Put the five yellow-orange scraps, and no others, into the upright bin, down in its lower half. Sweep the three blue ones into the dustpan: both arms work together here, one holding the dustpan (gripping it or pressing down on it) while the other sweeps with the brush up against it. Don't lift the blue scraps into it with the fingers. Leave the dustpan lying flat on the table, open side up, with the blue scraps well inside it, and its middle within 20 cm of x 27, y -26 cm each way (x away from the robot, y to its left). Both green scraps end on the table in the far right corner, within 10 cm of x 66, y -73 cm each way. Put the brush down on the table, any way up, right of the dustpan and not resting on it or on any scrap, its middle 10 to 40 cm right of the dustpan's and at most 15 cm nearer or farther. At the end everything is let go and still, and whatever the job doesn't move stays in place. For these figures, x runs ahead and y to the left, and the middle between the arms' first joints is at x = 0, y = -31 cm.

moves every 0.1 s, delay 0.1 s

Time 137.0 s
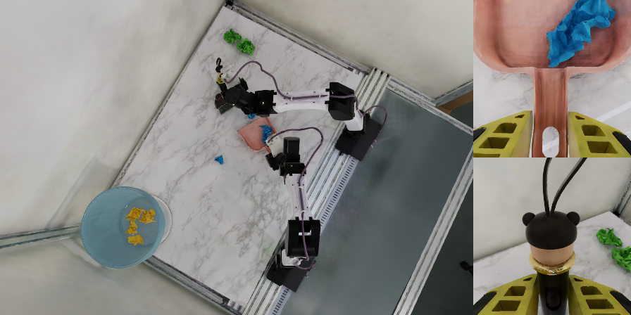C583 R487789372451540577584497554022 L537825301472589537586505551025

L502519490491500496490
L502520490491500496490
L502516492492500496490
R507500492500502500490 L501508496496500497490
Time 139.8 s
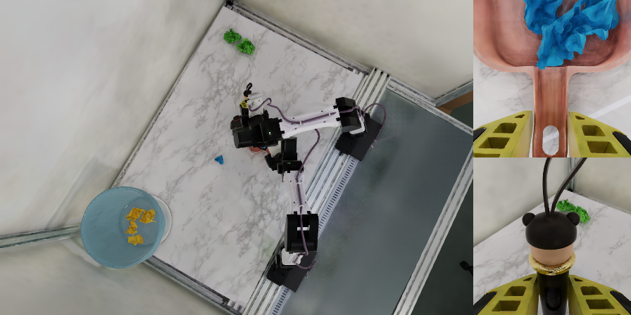C583 R511788347477542588597504524022 L537830300475591532586505551025

R502509499503500495490 L498483499503500503490
R502507498501499494490 L498483499503501503490
R502507498499499494490 L499483500504501503490
R502507498499499495490 L498483500504500503490
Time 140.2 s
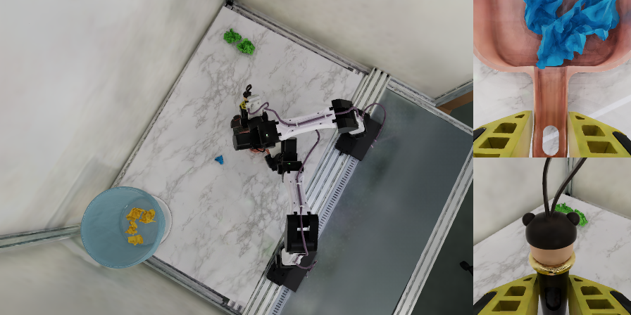C583 R511789347478538590597502523022 L537830299476592532586505551025

R502506498499499496490 L497484503504500503490
R501505498498499497490 L497485506504500503490
R500504498 L497487509505500503490
R499504498 L497488511505500503490
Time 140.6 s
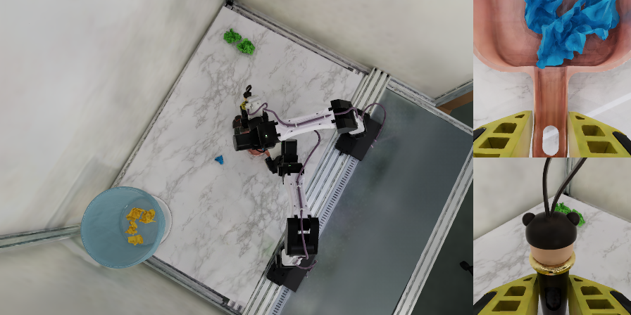C583 R512789347479538590597498523022 L538829296476592530586506551025

R499504498 L497489512506500503490
R499504499 L498489512506500503490
R499504498 L498490512505500503490
R499504498 L498491511505500502490
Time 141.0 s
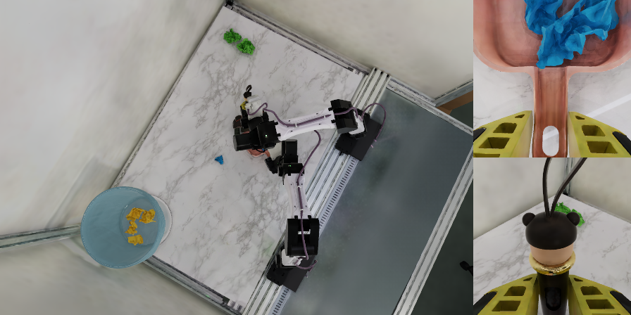C583 R512789347479538590597498523022 L537829296475592530585507551025

R499504499 L498492511505500502490
R499503499 L498493511505500501490
R499503499 L499494511504500501490
R499503499 L499495510504501500490
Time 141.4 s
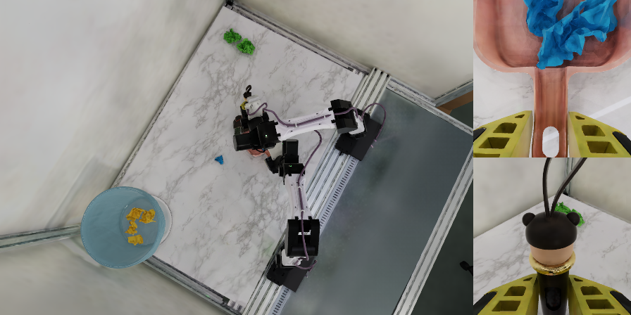C583 R512789347479538590597497523022 L537828297473591531585508552025

R499502499 L500496509503501500490
R499502499 L501499506
L501500504
L501501504
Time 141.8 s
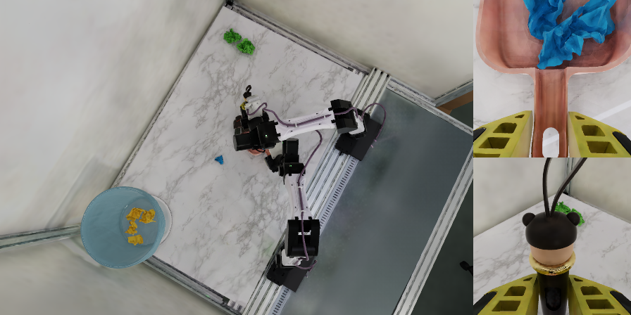C583 R512790347479539590597497524022 L536826298472590533585508552025

L502501503
L502501503
L502501503
L502501503
L502501502
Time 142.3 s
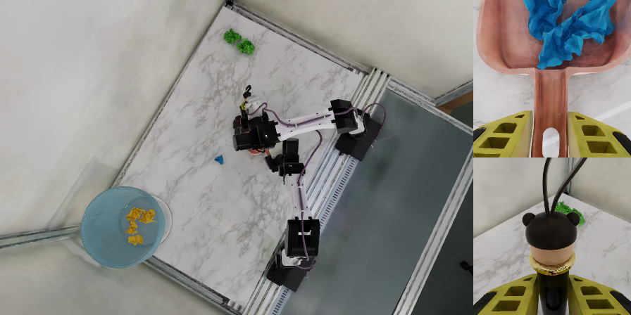C583 R512790347479539590597497524022 L536826298472590533585508552025

L502502502
L502502501
L502502501
L502502501
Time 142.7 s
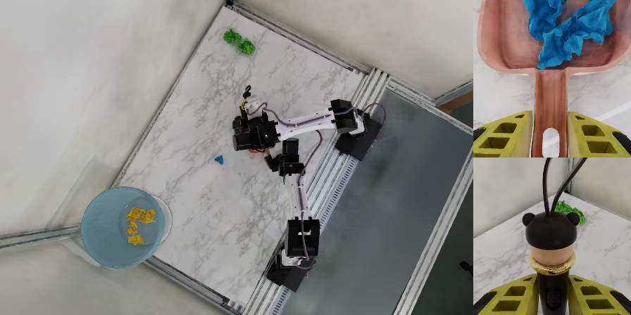C583 R512790347479539590597498524022 L536826299471590534585508552025

L502502501
L502502501
L503502501
R491498510501499499490 L503502501
R482495520501498499490 L502502501
R479492530501498498490 L502502500
R479489536502499497490 L501503498
R485473531503500497490 L501505495
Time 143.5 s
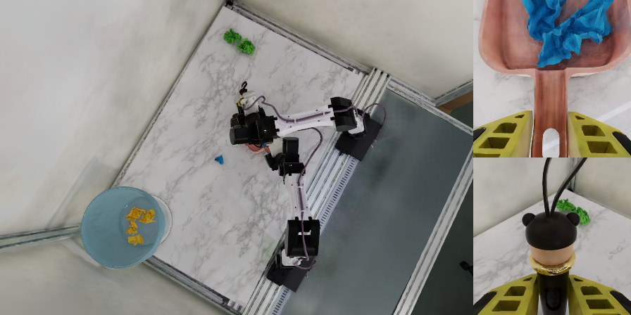C583 R508791351478543588596496526022 L537825301473589537586506550025

R489457527505501497490 L500506491497498499490
R491436520506501503490 L498508488495497500490
R494422518508503508490 L498510484493497500490
R500435516509504507490 L496508484499495506490
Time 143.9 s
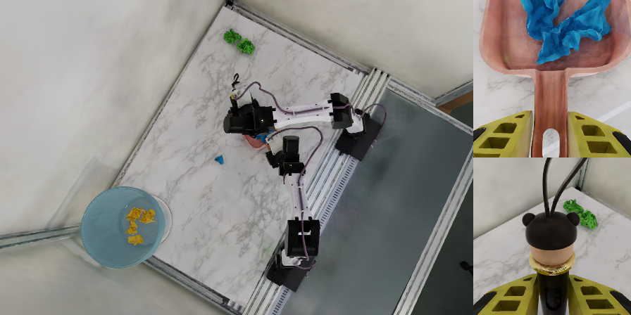C583 R502785355475548584595495531022 L537824304474588541587503549025

R506453517510506505490 L495506486505493512490
R510473518510507501490 L494504479509491519490
R510477518510507501490 L495497475512490523490
R509475518510507503490 L492485476515488525490
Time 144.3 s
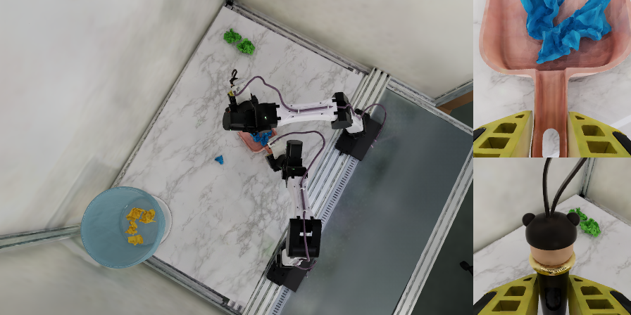C583 R501778354473548583594497533022 L538828300464583542585511552025

R508471518510507505490 L487479479516486526490
R507471518510507506490 L485479479516485526490
R507472515510507505490 L486482476515485526490
R507476511509506504490 L489489475510488522490
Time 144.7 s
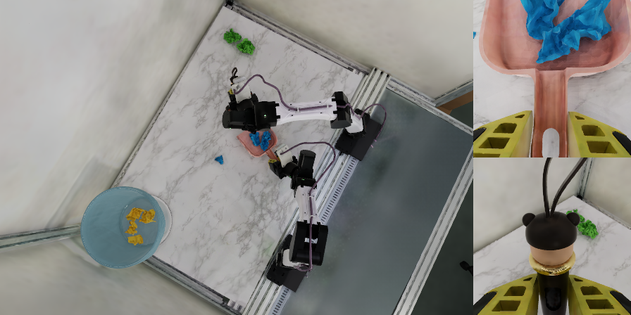C583 R501776357475547584595496531022 L537825295443567549577522559025

R506481507507504503490 L492493476507491518490
R505489505506503502490 L492495481504492512490
R505493503504502501490 L492498483502494508490
R504496502 L491504472496492499490
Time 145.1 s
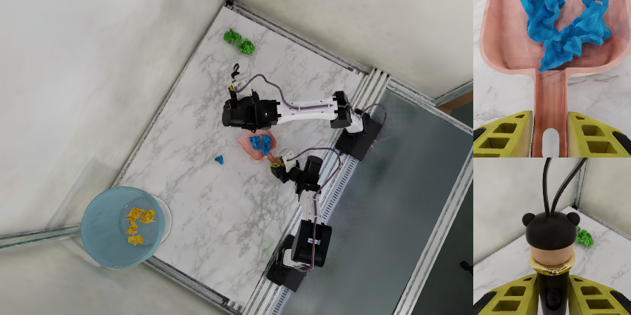C583 R502772359476541588596497527022 L537823293432554550571528565025

R502498501 L491511458490490490490
L491511449486488484490
R500497499 L492507446485488479490
R498481479500490503490 L490505446485487478490
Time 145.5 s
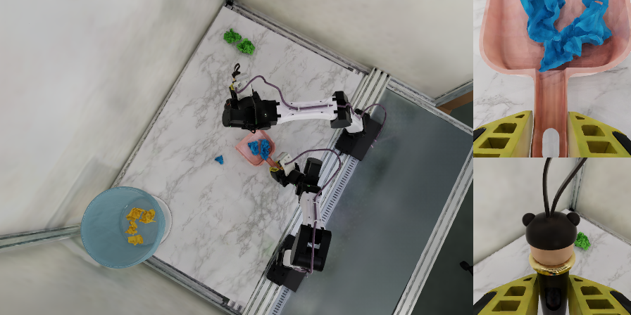C583 R502772359478540589596495526022 L537823287435562545569523569025

R497466459501480504490 L491503448485487477490
R491462438501472505490 L492503451485488477490
R481463422500466506490 L492503454486489478490
R461482425499467504490 L492504463487492483490
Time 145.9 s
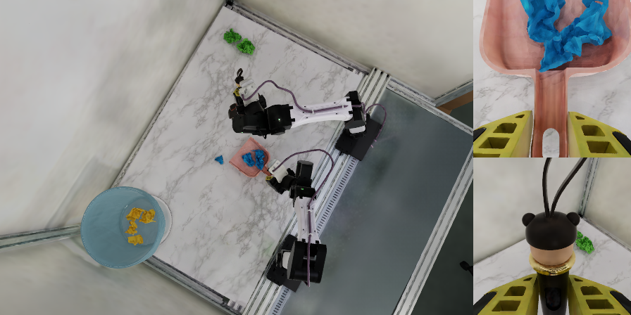C583 R505763349463536585591496541022 L533822278446578533564512576025

R446503434500469501490 L493505472488495487490
R433518445500473498490 L495507480489497490490
R425528450500476497490 L494508483489498492490
R419534450499476496490 L494510484489499493490
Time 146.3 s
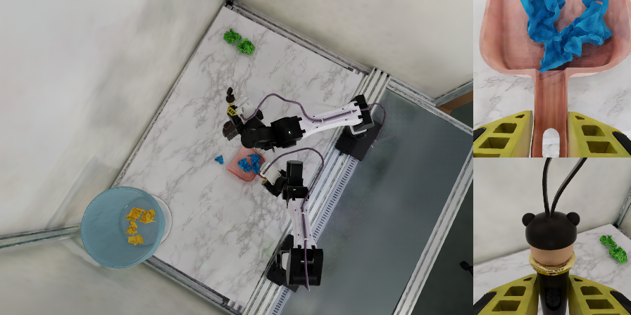C583 R494758333442533574578498563022 L531821275455585528561506579025

R420531449499476498490 L494513483487500494490
R425528453497478500490 L496516482487500495490
R428527455496479501490 L497517482486501496490
R440535466494484501490 L498515481487501497490
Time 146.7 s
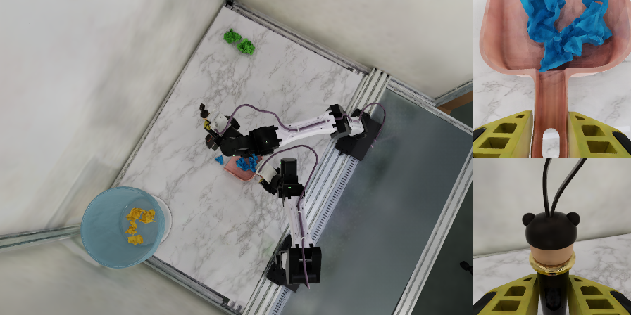C583 R474766323432535565567494574022 L529821277459587526560504580025

R453545475493487500490 L497513482488500497490
R466551485494491498490 L498513482489500498490
R471550490493492498490 L499514481489500498490
R475540493494494500490 L500515480489500499490
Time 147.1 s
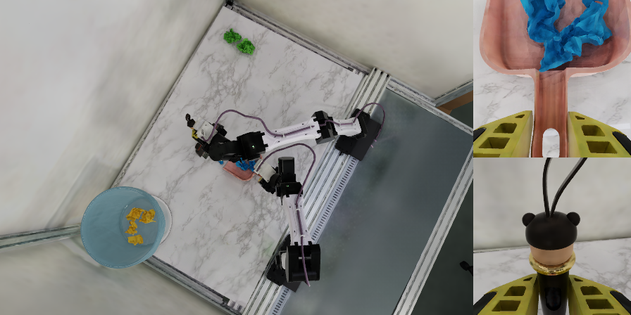C583 R463776318428538558561494579022 L528822277460588525560504580025

R479532494495495502490 L500515481490500499490
R483528492495495503490 L499516481490499499490
R485531489495495502490 L499517481490499499490
R487532489496495500490 L499517480490500499490
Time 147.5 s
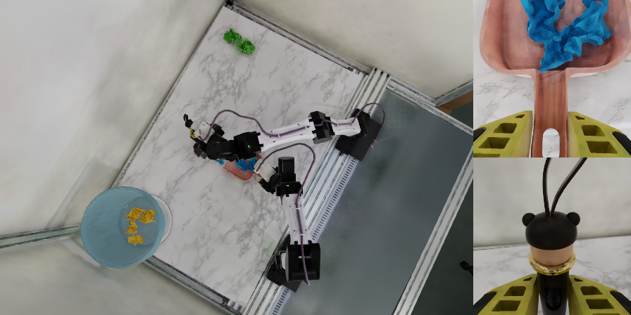C583 R461782319428539558561494579022 L528823277461589524560505580025

R488526489496495501490 L500517480490500499490
R488522489496495501490 L500516480491500499490
R488521489496495501490 L499516480491499499490
R488516489495495502490 L499516480491499499490
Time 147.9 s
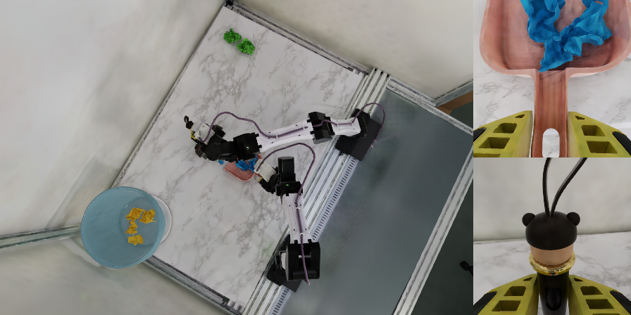C583 R461786319429540558561493579022 L528823277461589524560505579025

R488516489495495502490 L499516480491499499490
R488516489496495501490 L499516480491499499490
R489516489496495501490 L500516480491499499490
R490516491496496501490 L500515481491500499490
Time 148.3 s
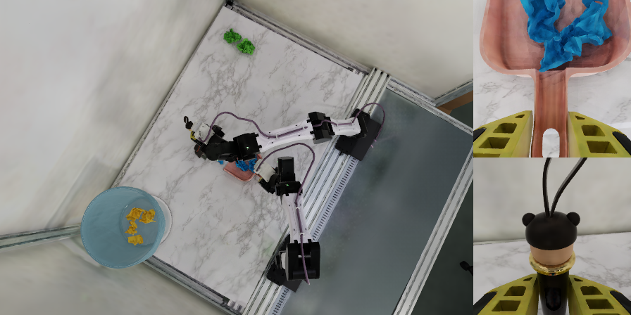C583 R461786319428540557560495580022 L528824276461589523560506580025

R492515493497497500490 L500511484493500499490
R495513495498498499490 L501510486493500499490
R497507497 L501509488495499499490
L501506491496499499490
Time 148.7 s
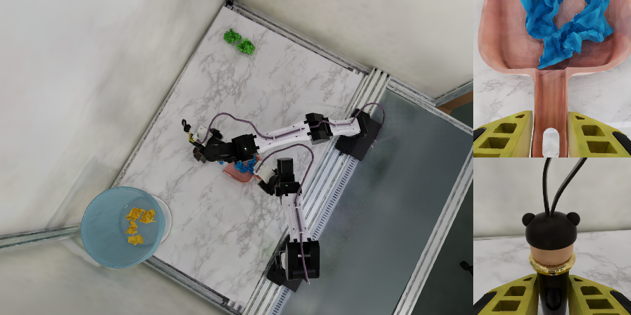C583 R459790317426541553557497582022 L527826275460589521561509579025

R500496500 L501505492496499499490
R500497500 L501504493497499499490
R500497500 L501503494497500499490
R500497500 L501502494
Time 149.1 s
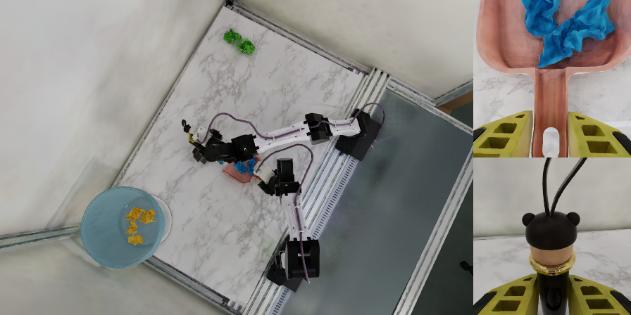C583 R458791317426541553557497582022 L527827274461590519560509579025

R500497500 L501501495
R501498501 L501500497
hold
R502501501
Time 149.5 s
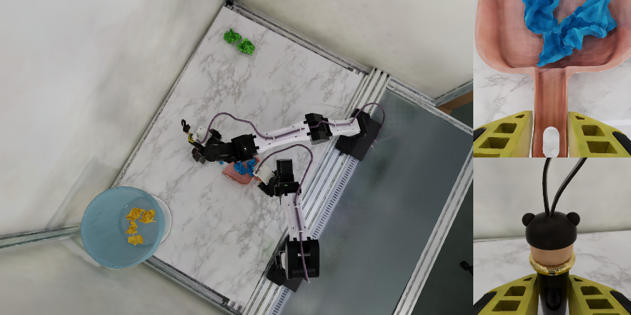C583 R458790316426541553557498582022 L527827273461590517560511579025

R502501501
R502501501
hold
hold
hold
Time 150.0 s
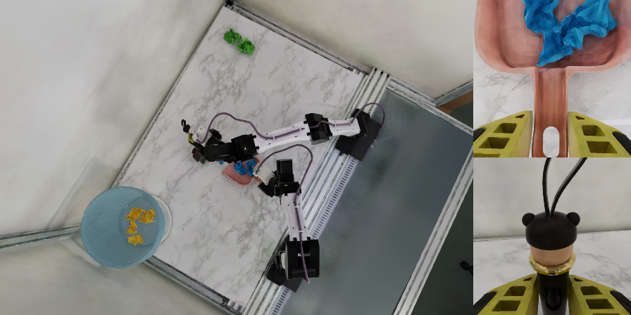C583 R458790317426541553557498582022 L528827272461591517560511579025

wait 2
L501500501
L502501501501499499490
L502502501
L502502501
R509498495500501501490 L502502501500499499490
R518497490499503503490 L501503501
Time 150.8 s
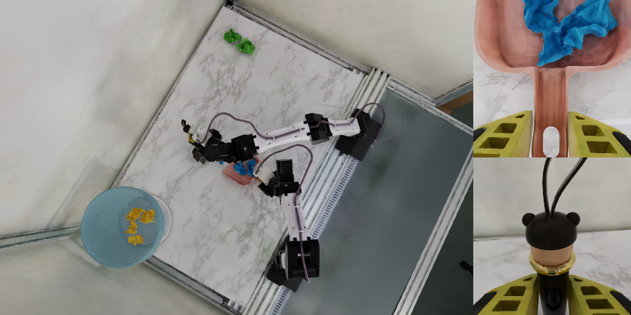C583 R458790317426541553557497582022 L528827272461591517560511579025

R527494486499504503490 L501503501
R532494481500504501490 L501503501
R533496477501503500490 L501503501
R534496478501504500490 L501503501
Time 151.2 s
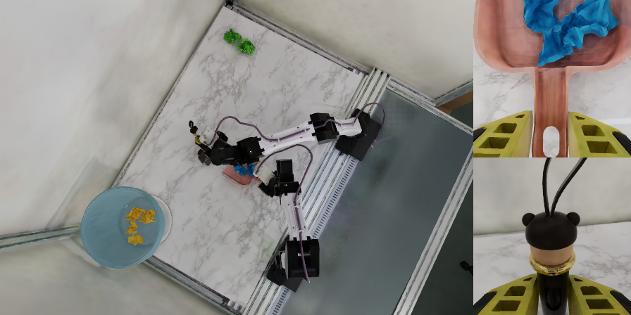C583 R466791314428541556561498579022 L528828272462591516560511579025

R536498484501507499490 L500503501
R538500489501510498490 L500503501
R540501494502514497490 L500503502
R542501499503517496490 L500503502
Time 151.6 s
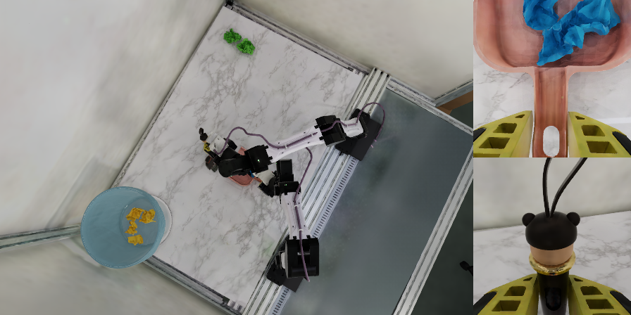C583 R474791308431541560565499576022 L528829272462591515560511580025

R540501501503517496490 L500503502
R537500501504516495490 L500502502
R528501500503514497490 L500502502
R520500499503513499490 L500501502
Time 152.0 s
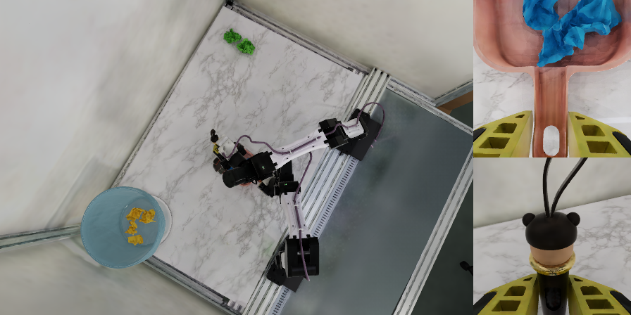C583 R484790307441542568575499566022 L528829272462591515559511580025

R512505499504508499490 L500501502
R507507498504504499490 L500501502
R506506499504502498490 L500500502
R504505499504502498490 L500499503
